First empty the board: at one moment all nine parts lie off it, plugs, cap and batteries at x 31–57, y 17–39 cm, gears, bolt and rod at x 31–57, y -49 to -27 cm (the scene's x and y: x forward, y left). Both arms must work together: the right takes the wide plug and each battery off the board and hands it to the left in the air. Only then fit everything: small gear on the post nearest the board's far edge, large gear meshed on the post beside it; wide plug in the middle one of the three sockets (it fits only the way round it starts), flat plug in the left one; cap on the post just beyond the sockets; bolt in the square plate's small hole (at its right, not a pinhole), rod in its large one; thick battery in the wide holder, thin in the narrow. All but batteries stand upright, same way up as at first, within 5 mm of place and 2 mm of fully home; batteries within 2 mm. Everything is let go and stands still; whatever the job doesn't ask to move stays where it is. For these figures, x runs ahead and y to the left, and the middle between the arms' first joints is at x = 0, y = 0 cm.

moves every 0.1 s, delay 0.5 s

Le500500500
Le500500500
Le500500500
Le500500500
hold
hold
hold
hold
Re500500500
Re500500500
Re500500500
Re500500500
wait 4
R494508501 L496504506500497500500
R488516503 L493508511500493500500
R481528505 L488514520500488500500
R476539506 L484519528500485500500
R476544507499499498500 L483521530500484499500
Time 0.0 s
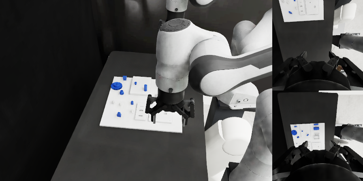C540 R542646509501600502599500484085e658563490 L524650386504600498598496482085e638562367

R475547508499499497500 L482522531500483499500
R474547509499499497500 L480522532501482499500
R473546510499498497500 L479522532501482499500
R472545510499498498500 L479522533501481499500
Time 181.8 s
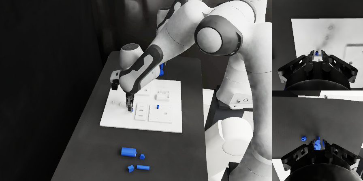C540 R540712563503600499599497486031e591562512 L491710470499600501513499599027e561575407

R498501501 L516482448500489497500
L517489442500488497500
L517493453500490497500
L516494455501490498500
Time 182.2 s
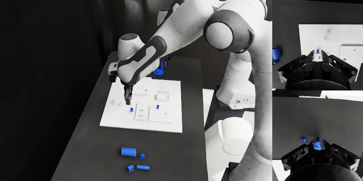C540 R540713564501600500599499487031e589563512 L489699467498600501511499599027e565571403

L515494456502489499500
L515494452502488500500
L514493459502490500500
L514493458502489500500
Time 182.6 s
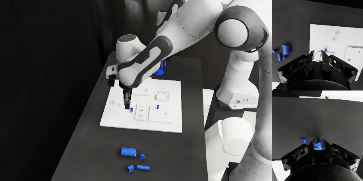C540 R539713565501600500599499487031e588563512 L489697453500600499502501600027e568567398

L514493457502488500500
L514493453502487500500
L514493461502489500500
L514493460502489500500
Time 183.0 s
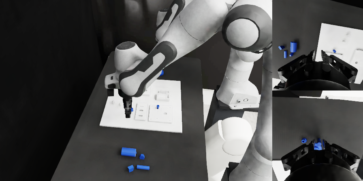C540 R539713565501600500599499487031e588563512 L489698439501600499493501600027e570564394

L514494459503488500500
L514495455503487500500
L514494463502489500500
L514494461502490501500
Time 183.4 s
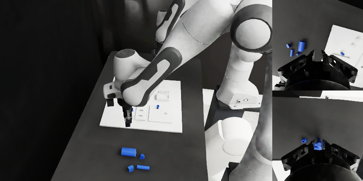C540 R539713565501600500599499487031e588563512 L488699428501600499485502599027e571563390

L514495461502489501500
L514496456502488501500
L513495464502490500500
L513500464502490500500
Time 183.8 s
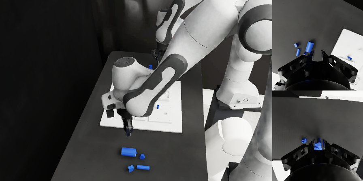C540 R539713565501600500599499487031e588563512 L488700416501600499475501597027e572561387

L513503468502491500500
L513506470503492501500
L512507473503493501500
L511506479502495500500
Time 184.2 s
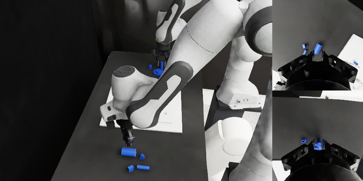C540 R539713565501600500599499487031e588563512 L489700404501600499466501594027e573561383

L510507485502496500500
L509508491
L508510494
L508510495
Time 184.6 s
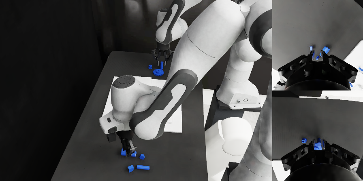C540 R539713565501600500599499487031e588563512 L489703394500600499459501591027e573560381

L508510494
L508509494
L508509494
L508506495
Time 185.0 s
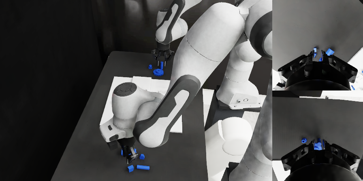C540 R539713565501600500599499487031e588563512 L490705391500600499457500590027e572561381

L508504497
L508501499
L507500500
L507499500
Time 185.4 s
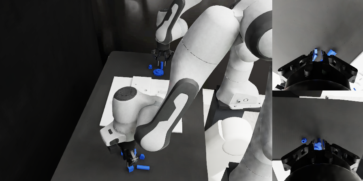C540 R539713565501600500599499487031e588563512 L490708389500600499457501590027e570562381

L507499500
L507499500
L506498501
L505497501
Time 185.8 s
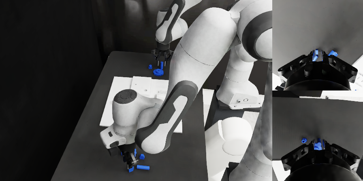C540 R539713565501600500599499487031e588563512 L490709388500600499457501590027e569562381

L503496502
L502495501
L501496501
L500498500
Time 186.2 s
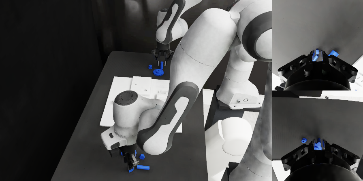C540 R539713565501600500599499487031e589563512 L491710388500600500456500590027e569562381

hold
hold
hold
hold
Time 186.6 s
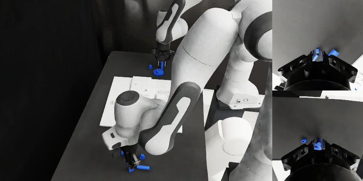C540 R539713565501600500599499487031e589563512 L491709388500600501456499590027e570562381

R500500500500500500469
R500500500500500500469
R500500500500500500472
R500500500500500500480
R500500500500500500485
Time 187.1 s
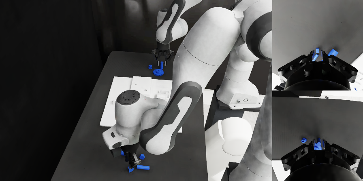C540 R539713565501600500599499487031e589563512 L492708388500600501456499590027e570561380

R500500500500500500485
R500500500500500500485
hold
hold
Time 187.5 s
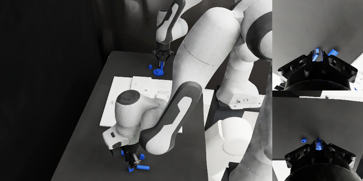C540 R539713565501600500599499487015e589563512 L492708388500600501456499590027e570561381

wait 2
R500489500
R500477500
R499457494
R499442488
R499449473
R500463460
R502479451
R504492462
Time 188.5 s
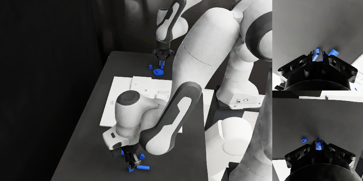C540 R539709565502600499599498487015e593561511 L492709388500600501456499590027e570562381

R503497462
R502499462
R500498458
R499498468
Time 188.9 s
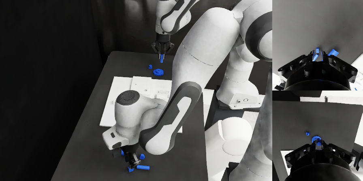C540 R538696554501600499599499486015e607556507 L491709388500600501456499590027e570562381

R498497466
R498497464503499501490
R497497459503499501490
R497497468503499502490
